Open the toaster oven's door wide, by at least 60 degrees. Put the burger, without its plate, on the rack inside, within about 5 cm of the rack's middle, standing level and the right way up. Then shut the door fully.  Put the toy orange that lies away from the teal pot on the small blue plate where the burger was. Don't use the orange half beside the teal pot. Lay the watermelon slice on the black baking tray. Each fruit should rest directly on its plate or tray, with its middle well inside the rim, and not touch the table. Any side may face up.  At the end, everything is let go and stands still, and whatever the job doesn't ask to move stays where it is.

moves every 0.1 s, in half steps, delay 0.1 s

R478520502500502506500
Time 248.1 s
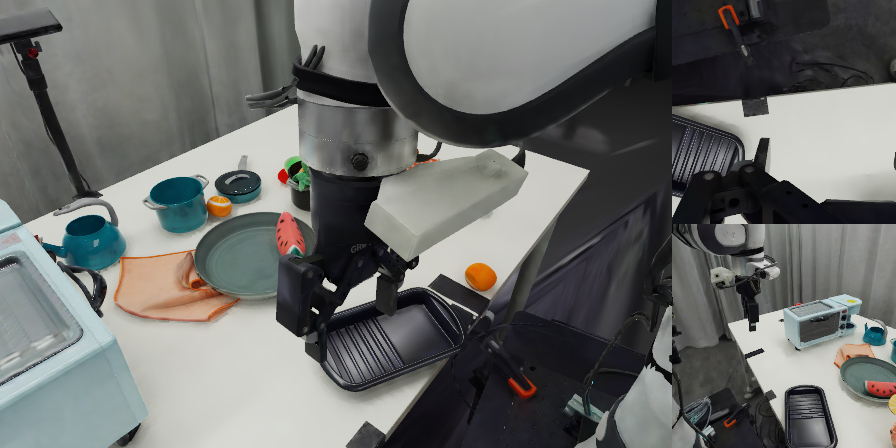C539 R504588316500598481428487432088e617499294

R455542503498504514500
R438560503498506521500
R447556498498504516500
R444558499497502518500
R435558500496502520500
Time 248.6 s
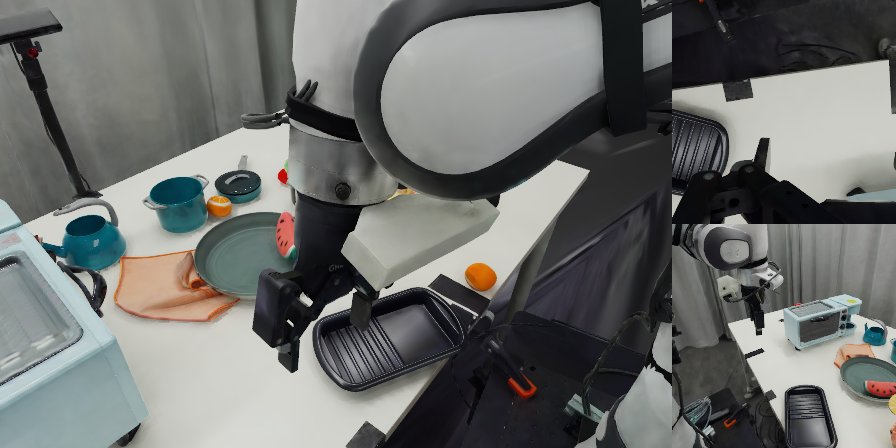C539 R496595317490598482427480434088e613497295

R428562503495502522500
R441552502495502517500
R438552505495502517500
R432552509496504520500
R424556512495504524500
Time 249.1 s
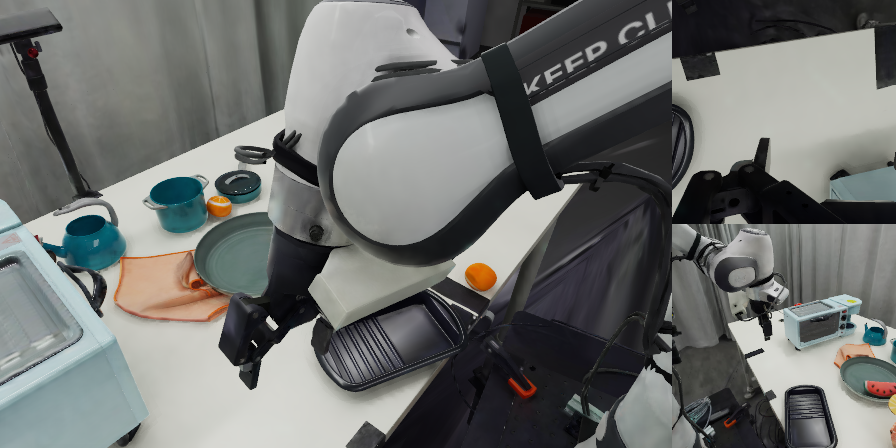C539 R485605318477595481429470437088e604494300

R437548511495502517500
R434546518493502517500
R426540528492502520500
R412536535490502524500
R424530534492502519500
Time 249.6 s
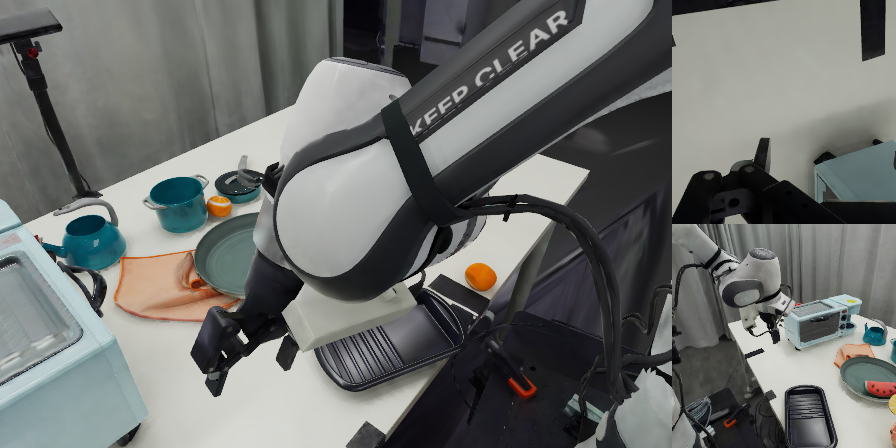C539 R474613321464591479431459440088e591493306

R420524543491500516500
R416516552491500516500
R406510561488500519500
R421506552491500516500
R425500556489498515500
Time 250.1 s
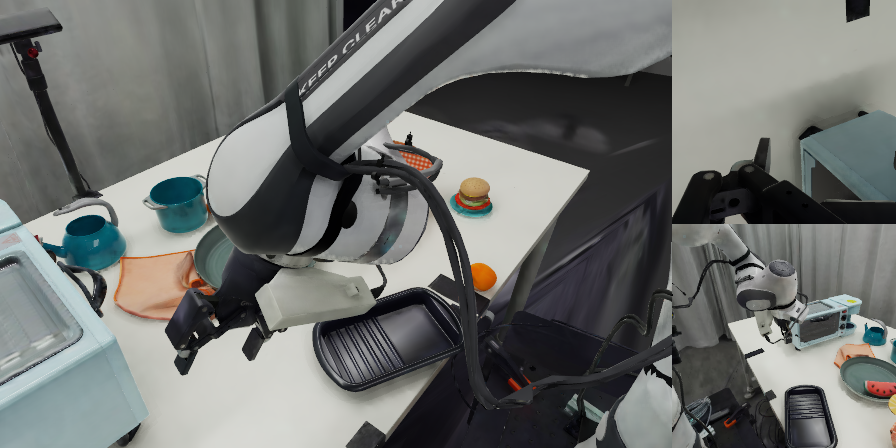C539 R462617329454585475435449444088e578494313

R426492559486496514500
R423484568483496515500
R436484562486496514500
R436482567486496514500
R437478569485494511500
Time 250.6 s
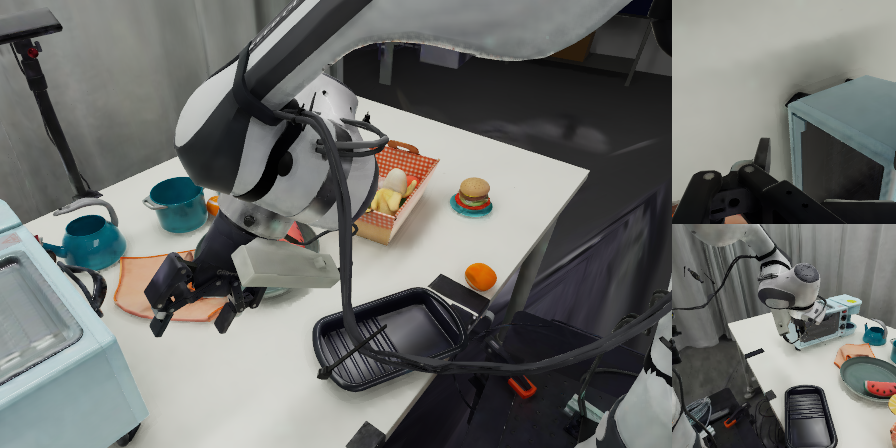C539 R452616340449580470439441447088e569496318

R433474574484494513500
R443478565487494512500
R443478570487494512500
R443478572485492511500
R438472578485492511500
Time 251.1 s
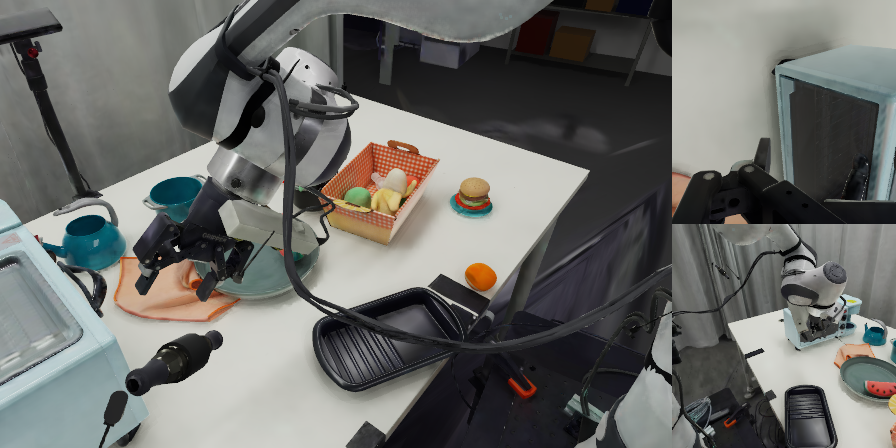C539 R444612352445575463443434451088e562499324

R446478569487492510500
R447478571487492510500
R445480572487492510500
R442476578487490512500
R450480570487492510500
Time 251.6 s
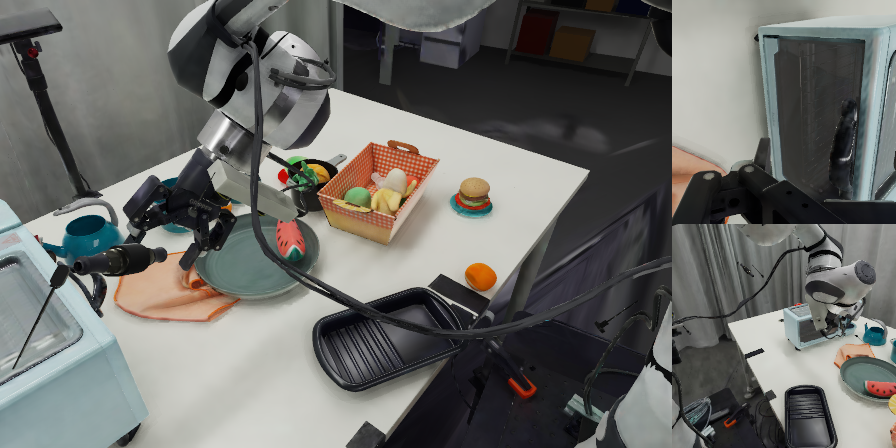C539 R436608364442568456448427456088e555503330

R454484565490492509500
R458486556491492507500
R461486549493492508500
R466486542493492508500
R470488537493494506500
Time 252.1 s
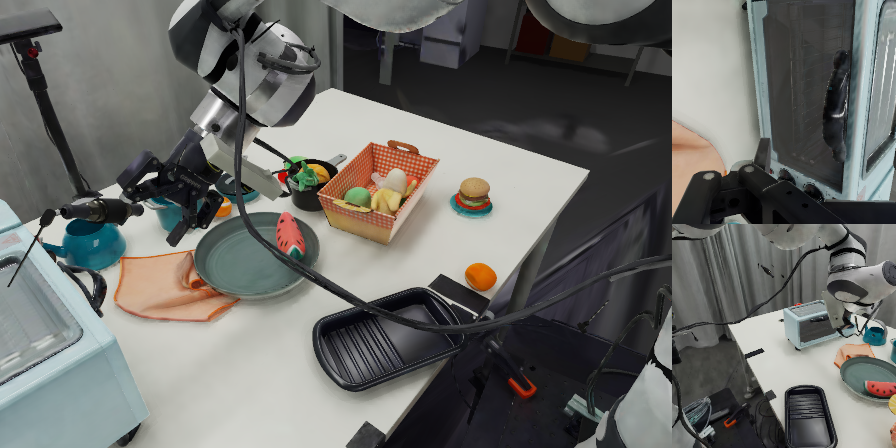C539 R430605374440564451452423458088e549509337

R474490533493494506500
R478490528494494504500
R481488525494494504500
R481488525494496504500
R484488524494496504500
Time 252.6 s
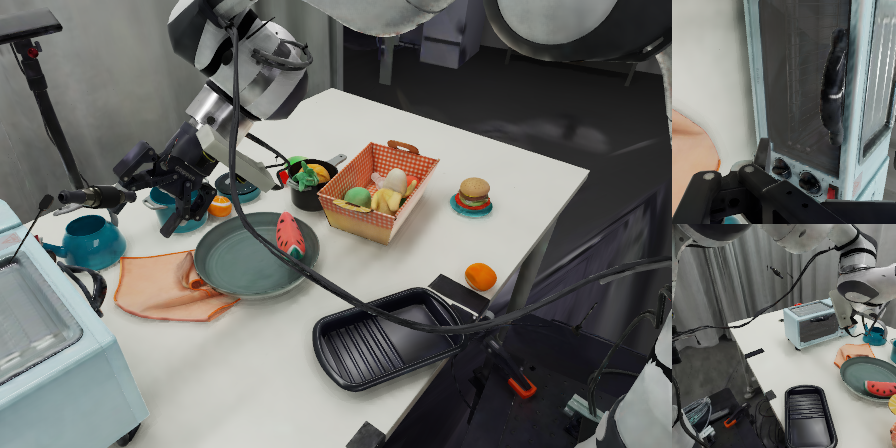C539 R427605379440561449454421459088e546513341

R485488520495496502500
R488490514495496502500
R491490511
R493492508
R495492507
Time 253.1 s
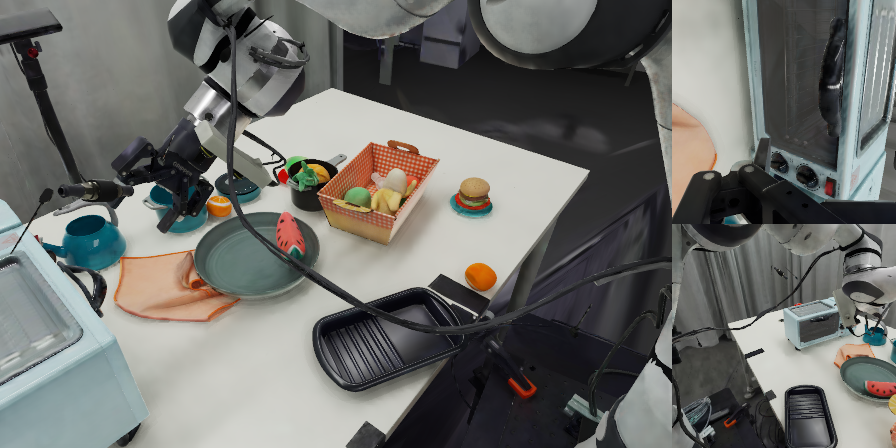C539 R425604381440560448456420459088e545514343

R495492507
R497490507
R497492507
R498496506
hold
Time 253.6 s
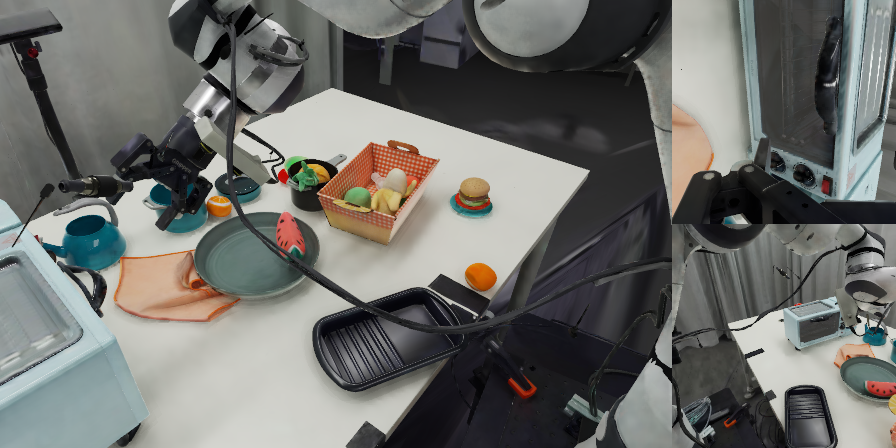C539 R425603382440559446457419460088e545515343

hold
hold
hold
hold
hold
R496508479500498500483
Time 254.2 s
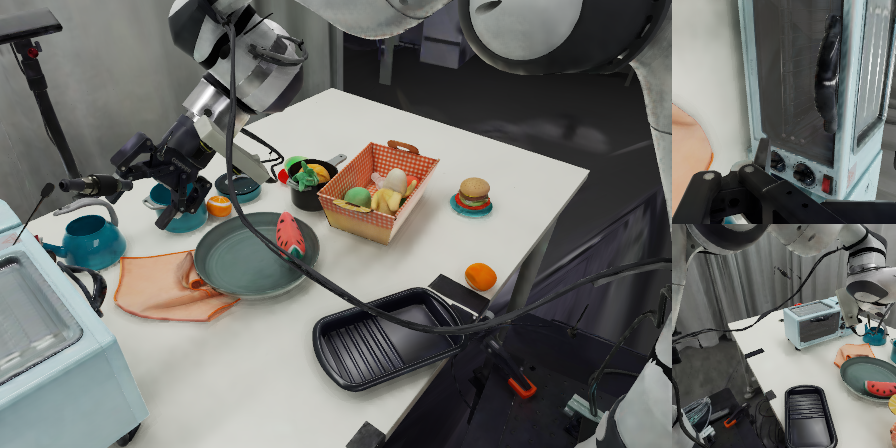C539 R424603382440559446456419461088e544516344

R491516459500496500483
R487524443500492500470
R483530430502492501480
R480536432502492501473
R480536442504496502480
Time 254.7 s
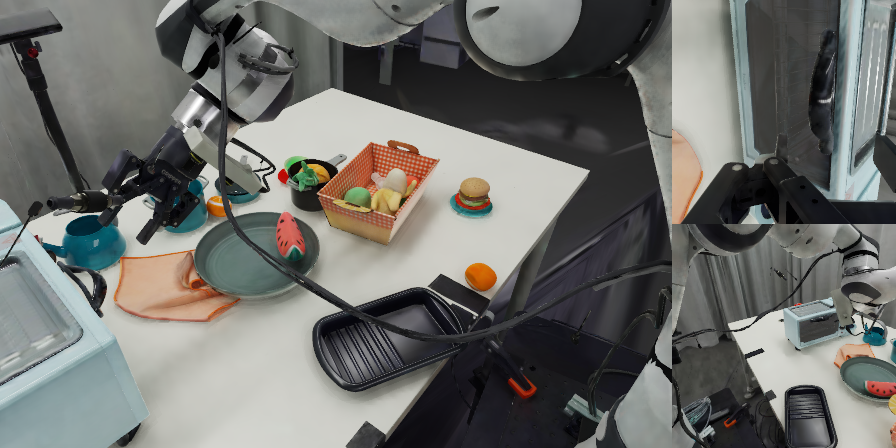C539 R422605374443558442457419460060e543516343

R481536456506498502489
R484530470505500504500
R486526477505500504500
R485522483505502504500
R486520486505502504500
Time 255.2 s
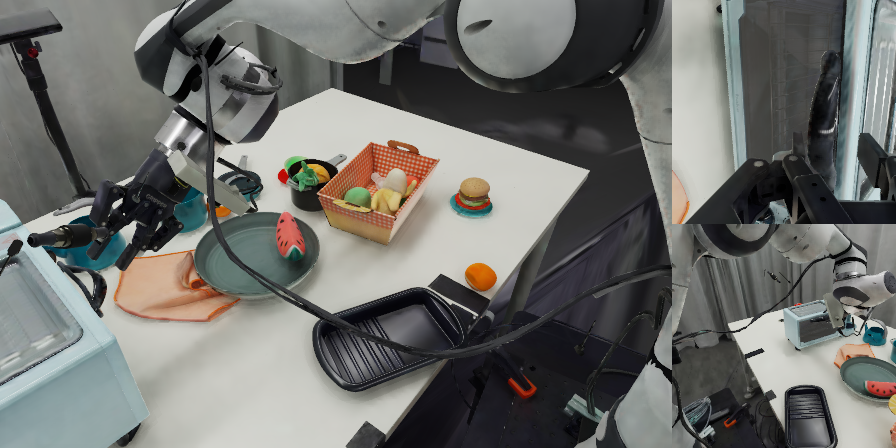C539 R419610367446559440458419459044e540518342

R484518487504504506500
R483518489504504506500
R483518489506504507500
R483518489507502505500
R487514490505502504500
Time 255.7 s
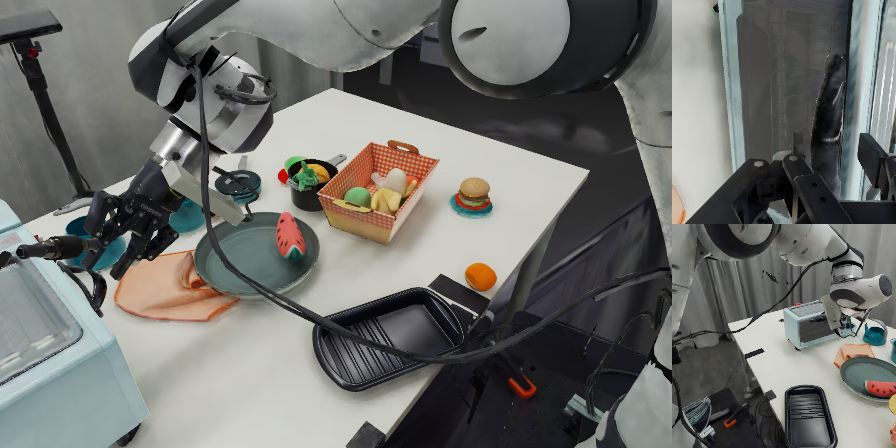C539 R417613364445559441458419459044e539519341

R490510494505502504500
R490506498505502504500
R491506501505504504500
R490506503505504504500
R491504501505504504500
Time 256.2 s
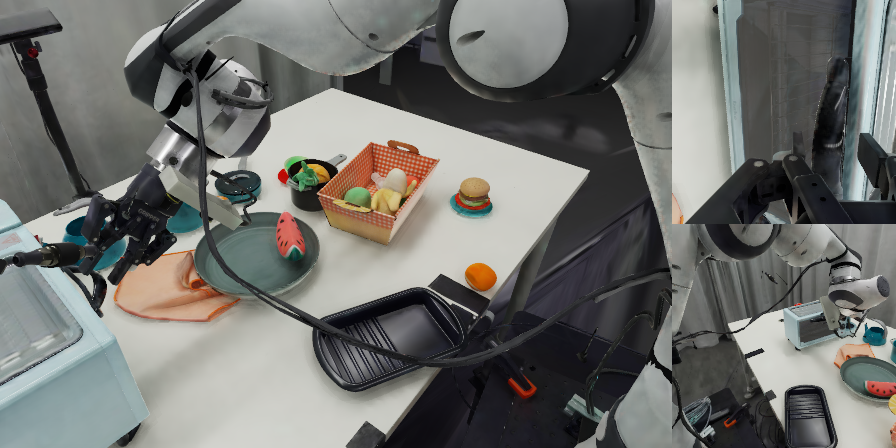C539 R417614363446559440458419459044e539519341

R494504500505502504500
R499504497
R501504498
R505502498
R505500498
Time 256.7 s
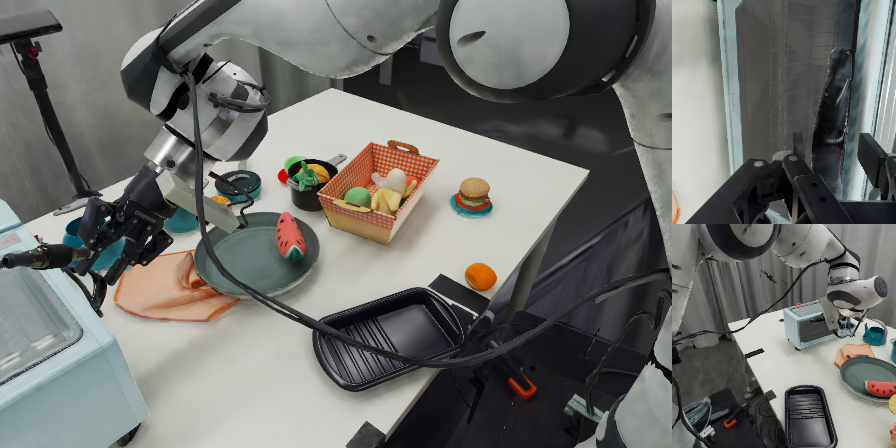C539 R415614363444559443459419457044e538519341

R504498500
R503498499
R503496499
R503496499
R503496499
R503496499
R503496499500500500460
R503496499500500500460
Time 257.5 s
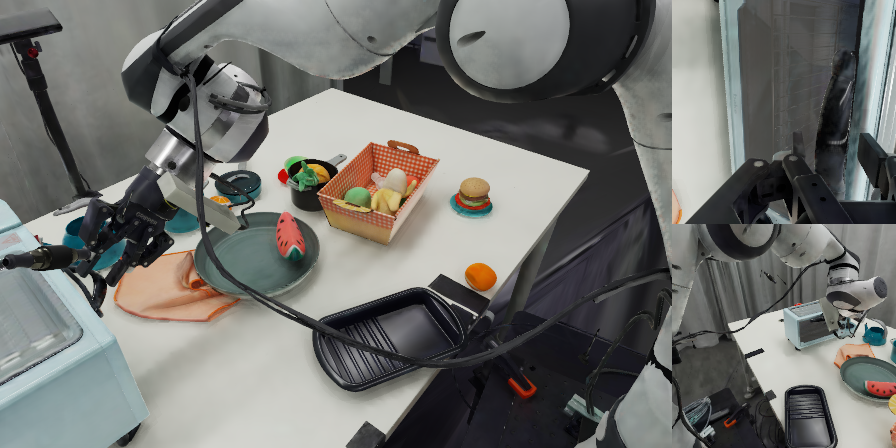C539 R415615363444559443459420457044e538519341

R503496499500500500460
R503498499500500500469
R501498498500500500477
R501498498500500500477
R501498498500500500477
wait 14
R519506516487500512490
R535514536476500522490
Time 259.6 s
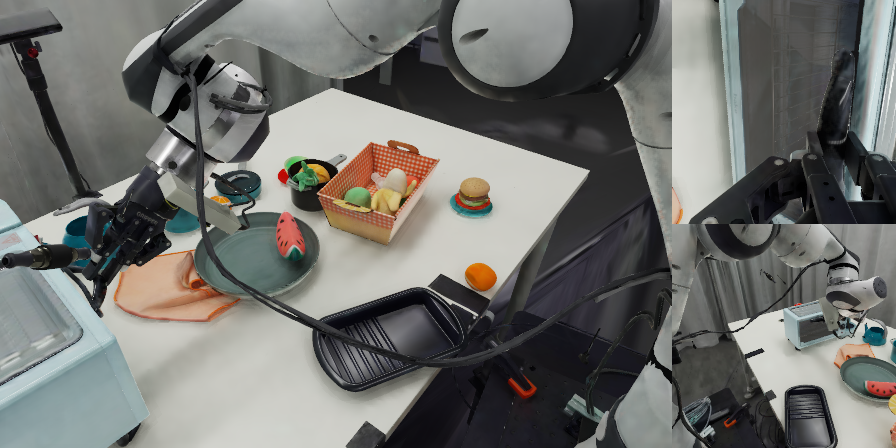C539 R416615364443559443459419458023e539519341

R551526551467498532490
R562538560462496536490
R554538552467494532490
R545536544474494526490
R530526527484494517490
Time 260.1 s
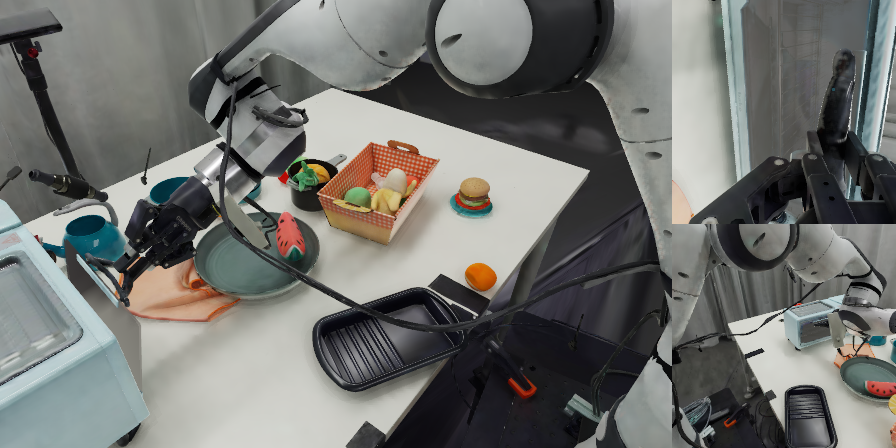C539 R423619371433538436473407474023e540523350

R518518518491494511490
R513512512495492507540
R511510509496492505540
R511510509496492505540
R507516514497496501540
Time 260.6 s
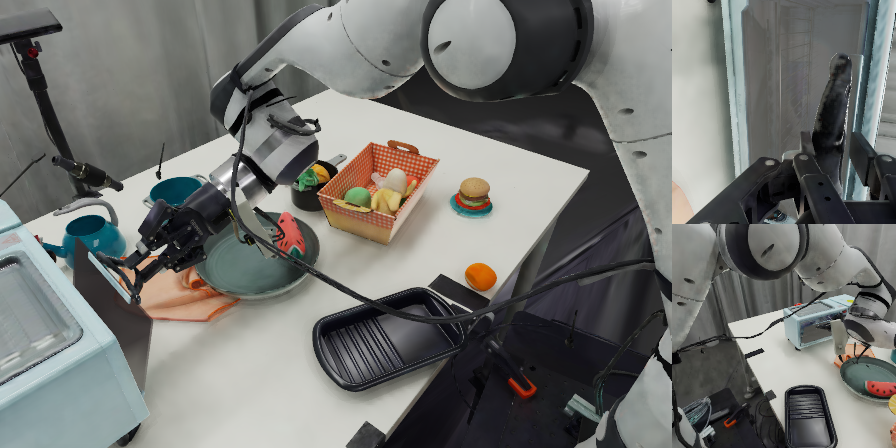C539 R425619372432530433478405479038e541526354

R505518513499496502540
R504520512500496500537
R504520512498496499528
R500518511498498499519
R494512509500498500510
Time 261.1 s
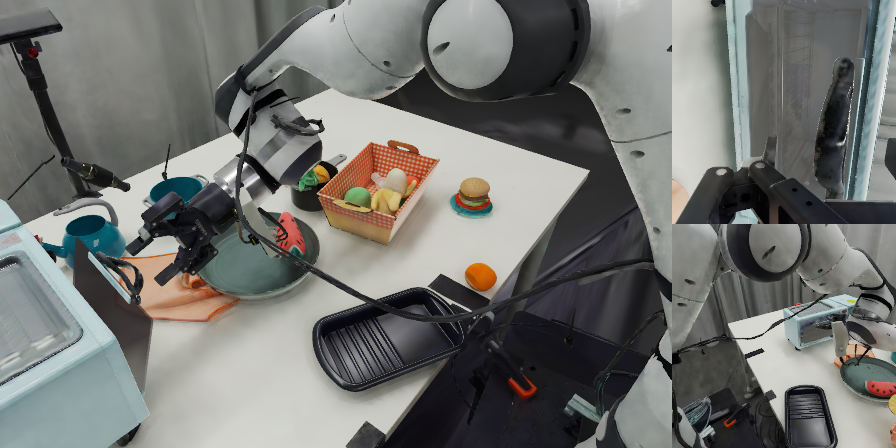C539 R427620373432530433479405479083e541527355

R493506506
R493500501
R494496500
R496496498
hold
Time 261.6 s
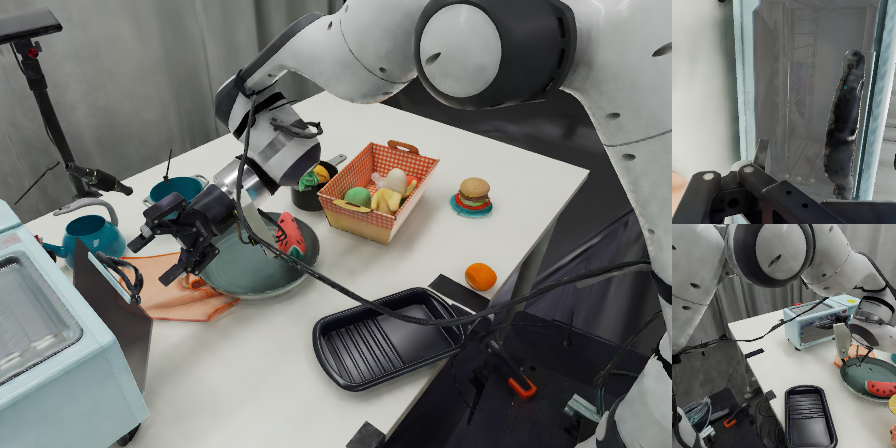C539 R426622374433529432480404478089e540529356

hold
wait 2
R493506491508502490500
R486510481516502481500
R479514476527502472500
R474508474533502468500
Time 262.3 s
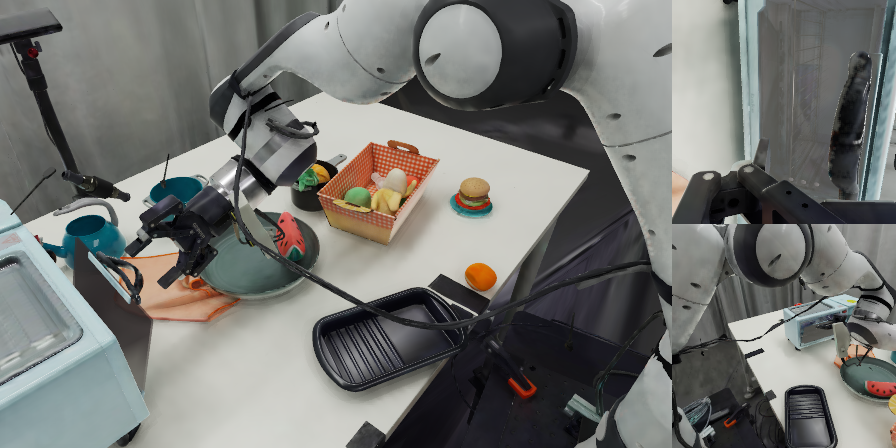C539 R425624373435534432476406475089e540528355

R475502477534502469500
R481500484530504473500
R489500491527506476500
R499502502518506483500
R503504503515506485500
